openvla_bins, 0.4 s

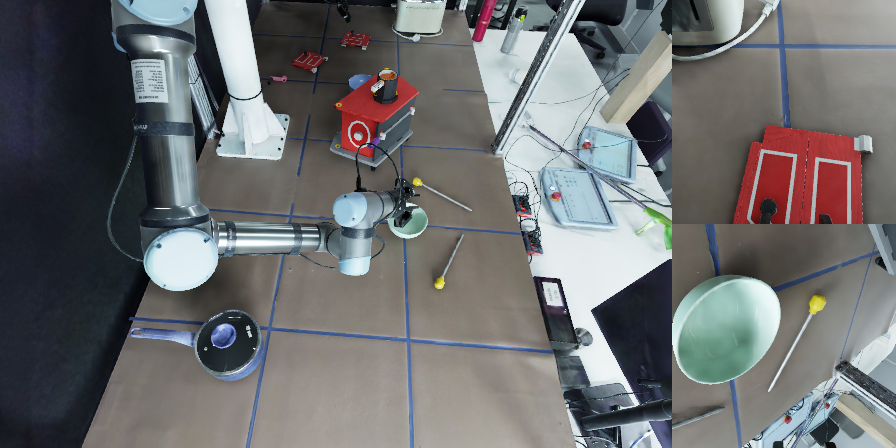R 228 -66 1047, 66 -11 75, 1 -99 -15, 31. L 64 -1063 1855, 47 59 66, -13 79 -61, 34. Camera 1024, 1 -57 -82

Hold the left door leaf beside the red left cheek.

128 128 128 128 128 128 88 123 127 131 148 120 84 99
